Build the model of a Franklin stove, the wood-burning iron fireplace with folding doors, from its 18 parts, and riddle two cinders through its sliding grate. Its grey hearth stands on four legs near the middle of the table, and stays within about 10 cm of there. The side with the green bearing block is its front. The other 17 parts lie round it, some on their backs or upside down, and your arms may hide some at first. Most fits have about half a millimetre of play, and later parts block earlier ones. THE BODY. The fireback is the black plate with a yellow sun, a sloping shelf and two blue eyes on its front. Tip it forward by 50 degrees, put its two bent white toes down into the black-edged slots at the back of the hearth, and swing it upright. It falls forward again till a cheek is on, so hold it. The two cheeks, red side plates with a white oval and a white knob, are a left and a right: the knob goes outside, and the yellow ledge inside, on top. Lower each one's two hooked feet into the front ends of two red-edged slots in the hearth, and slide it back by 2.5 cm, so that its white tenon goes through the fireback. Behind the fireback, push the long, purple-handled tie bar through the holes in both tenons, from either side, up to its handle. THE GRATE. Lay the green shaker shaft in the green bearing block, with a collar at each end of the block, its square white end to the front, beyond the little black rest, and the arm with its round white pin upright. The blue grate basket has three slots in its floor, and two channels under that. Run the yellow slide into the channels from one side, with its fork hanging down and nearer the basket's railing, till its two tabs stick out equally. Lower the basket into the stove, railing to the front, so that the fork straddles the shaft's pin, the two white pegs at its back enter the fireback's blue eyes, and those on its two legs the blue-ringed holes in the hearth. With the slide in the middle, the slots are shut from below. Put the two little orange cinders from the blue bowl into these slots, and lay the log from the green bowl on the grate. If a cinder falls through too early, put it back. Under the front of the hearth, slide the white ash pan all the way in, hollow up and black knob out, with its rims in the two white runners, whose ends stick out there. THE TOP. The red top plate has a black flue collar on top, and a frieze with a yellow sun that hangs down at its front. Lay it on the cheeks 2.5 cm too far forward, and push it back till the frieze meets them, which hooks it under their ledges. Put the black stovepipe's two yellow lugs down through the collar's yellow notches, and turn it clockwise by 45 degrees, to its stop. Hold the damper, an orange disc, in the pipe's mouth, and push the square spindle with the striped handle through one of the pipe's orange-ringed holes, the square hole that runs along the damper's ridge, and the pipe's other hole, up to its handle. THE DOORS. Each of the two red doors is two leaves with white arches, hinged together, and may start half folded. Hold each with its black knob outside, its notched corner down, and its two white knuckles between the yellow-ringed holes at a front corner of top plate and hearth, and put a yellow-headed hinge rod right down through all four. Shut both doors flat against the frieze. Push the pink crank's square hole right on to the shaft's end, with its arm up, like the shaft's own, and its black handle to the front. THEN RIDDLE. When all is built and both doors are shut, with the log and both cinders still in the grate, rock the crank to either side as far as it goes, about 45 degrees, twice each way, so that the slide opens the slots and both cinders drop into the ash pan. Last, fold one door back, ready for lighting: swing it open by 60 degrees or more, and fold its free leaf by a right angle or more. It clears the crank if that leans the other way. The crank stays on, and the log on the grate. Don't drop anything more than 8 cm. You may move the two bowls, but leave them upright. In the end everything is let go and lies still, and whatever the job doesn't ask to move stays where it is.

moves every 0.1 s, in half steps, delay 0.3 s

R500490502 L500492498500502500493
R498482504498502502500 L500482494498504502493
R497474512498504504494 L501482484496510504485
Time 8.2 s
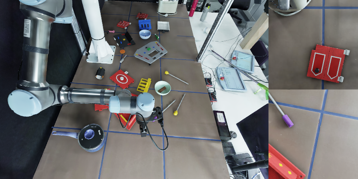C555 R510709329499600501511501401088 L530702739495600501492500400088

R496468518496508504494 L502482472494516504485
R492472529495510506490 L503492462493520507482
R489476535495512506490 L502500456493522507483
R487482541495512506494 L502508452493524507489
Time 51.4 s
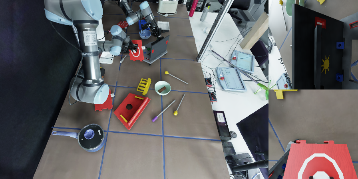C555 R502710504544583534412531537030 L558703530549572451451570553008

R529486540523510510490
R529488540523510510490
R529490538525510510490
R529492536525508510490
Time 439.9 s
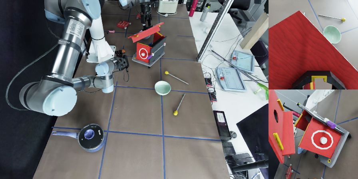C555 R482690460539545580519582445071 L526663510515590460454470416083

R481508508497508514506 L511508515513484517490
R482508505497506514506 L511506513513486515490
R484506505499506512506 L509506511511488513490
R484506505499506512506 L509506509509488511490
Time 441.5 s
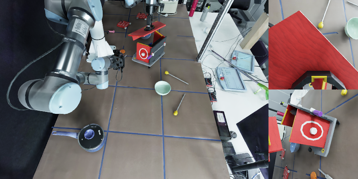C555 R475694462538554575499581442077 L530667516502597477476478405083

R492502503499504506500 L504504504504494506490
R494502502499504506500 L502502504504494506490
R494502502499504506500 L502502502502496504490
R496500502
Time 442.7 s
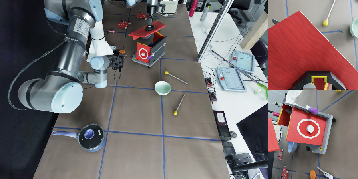C555 R474695462537557573493581441077 L531668518498598480481480404083

R461520513494518529505 L518530529518480523490
R459522513494520531500 L518534529518480521490
R459522513493520531500 L516536529516482521490
R457522512493522531500 L516538527516482519490
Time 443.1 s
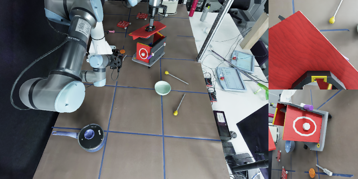C555 R470696464536560571484579441083 L532670520493599486488485402083

R457522512493522531500 L514540525514484519490
R457522512493522531500 L512540523513484517490
R457522512493522531500 L510542519513486517490
R457522512493522531500 L509544515511486515490
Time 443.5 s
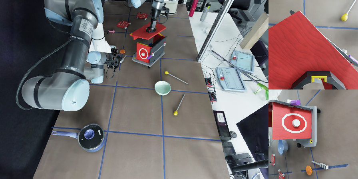C555 R465699465534567567469575441086 L534675523485599492497491400083

R457522512491522531500 L507546511511488513490
R457522512491524531500 L505548508509490511490
R457524512491524531500 L502548506507492509490
R457524512491526531500 L500548504504496506490
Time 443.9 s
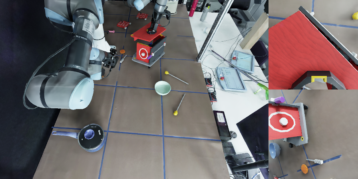C555 R461701466531572562456569442086 L536679525479598495503496400083

R459524511489526531500 L498544500
R459524511488526529500 L496542500
R459524513488526529500 L496534502
R457524514486526529500 L496524502
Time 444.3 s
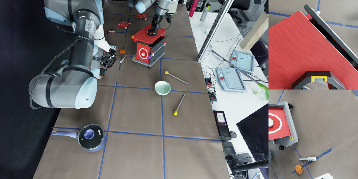C555 R455704468526579555440558445086 L537685526475597498507500400083

R457524514486526529500 L496516502
R457524514486528529500 L496512502
R457524512484528527500 L496508502
R457524512484528527500 L498506502
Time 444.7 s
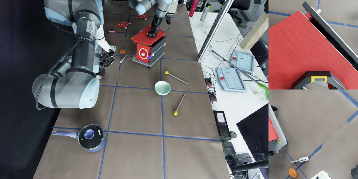C555 R450707469522585548428547450086 L537688526474597498507500400083

R457526512482530526500
R457526512482530526500
R459526511480530524500
R459526511480530524500
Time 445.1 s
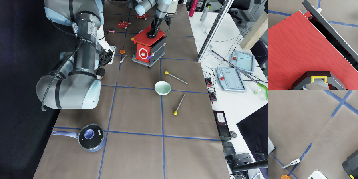C555 R445710470517590540417535456086 L536689526474597498507500400083

R459528509478532524500
R459528509478532522500
R459530509476532520500
R461530509476532520500
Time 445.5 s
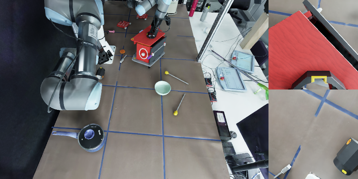C555 R440713472512595531409523465086 L536690527474597498507500400083

R461530509473532518500
R461530509473534516500
R464530507473534514500
R466530507473532512500
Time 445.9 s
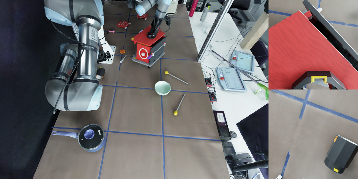C555 R435717472507598520404511476086 L536690527474597498507500400083

R472526504479526510500
R474528504479522508500
R478526504480520506500
R480526504480520506500
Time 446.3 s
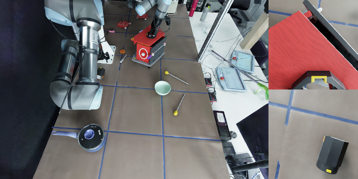C555 R431720473502600508401503489086 L536690527474597498507500400083

R484520501484516505500
R486520501484516503500
R488520501486514503500
R490520501486514501500
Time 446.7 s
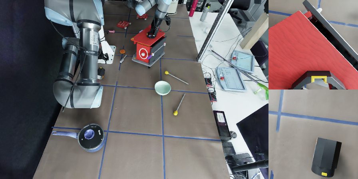C555 R428723473500600500400500497086 L536689527474597498507500400083

R490520501486514501500
R492518501488512501500
R492518501488510501500
R494516500490510501500
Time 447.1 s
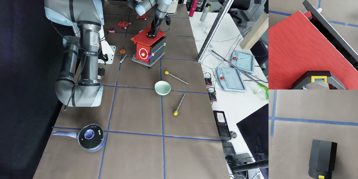C555 R426725473498600493400498504086 L536689526474597498507500400083

R496516500490508501500
R496514500492508499500
R496514500492506499500
R498514500494506499500
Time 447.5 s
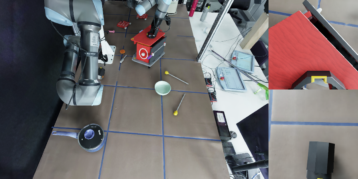C555 R425727473497599488400498509086 L536689526474597498507500400083

R496512500494506500500
R496512500494506500500
R496510500494506500500
R498508500
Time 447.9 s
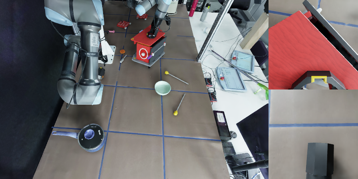C555 R425729473497599485401499512086 L536689526474597498507500400083

R500508500
R500510500496504500500
R500510500
R500510500496504498500
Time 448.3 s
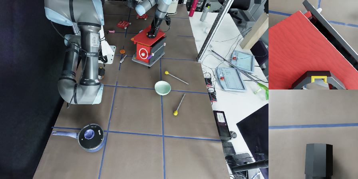C555 R424729473497599483401499514086 L536689526474597498507500400083

R500510500
R500510500496504498500
R500508500
R500506500
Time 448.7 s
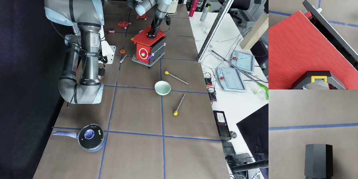C555 R424730473497598482401499515086 L536689526474597498507500400083

R500504502
hold
hold
hold
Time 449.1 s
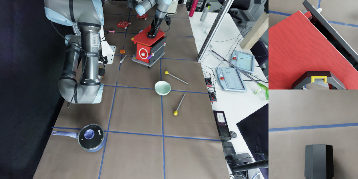C555 R424731473497598480401500517086 L536689526474597498507500400083

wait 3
R500512496 L500500500498500502490
R500524494
R499534492 L502502500496498504490
R499536490
R499540490 L504506502
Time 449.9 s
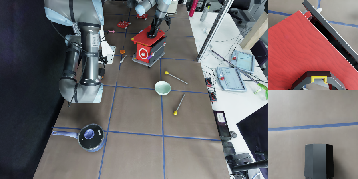C555 R424732473497598480401500517086 L536689526474597498507500400083

R499542490 L504510502
R499546490 L502512502
R499548488 L502512502
R499548488 L502514502
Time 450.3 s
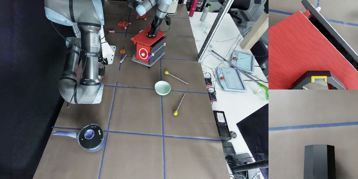C555 R424736472497598480401500517086 L536689526473596497508499400083

R499548488 L500514502
R499544488 L500514502
R499542490 L498516502
R499538490 L498516502
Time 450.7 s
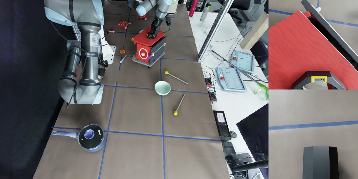C555 R424742471497598480401500517086 L536690526473596496508498400083

R499534492 L498516502
R500524494 L498516500
R500516496 L498516500
R500508496500500500460 L498514500
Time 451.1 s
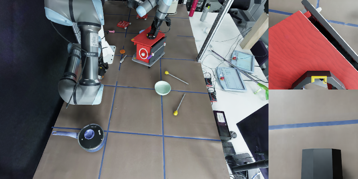C555 R424747470497598480401500517086 L537692526473596496508498400083

R500504498500500500460 L498512500
R500502498500500500460 L498508502
L498506502
R500498500500500500460 L498504502
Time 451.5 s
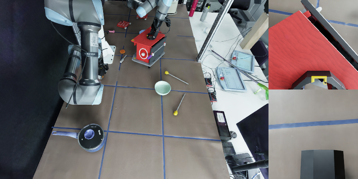C555 R424749469497598480401500517086 L536693526473596496508498400083

R500498500500500500460
R500498500500500500460
R500498500500500500460
hold
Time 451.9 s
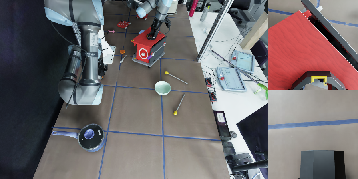C555 R424749469497598480401500517066 L536694526473596496508499400083

hold
hold
hold
hold
hold
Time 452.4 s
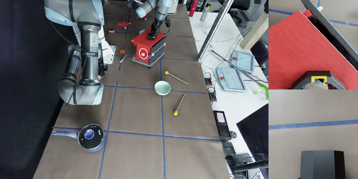C555 R424749469497598480401500517066 L536694526473596496508499400083

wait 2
R500492500
R500484500
R500476500
R500470498
R500468498
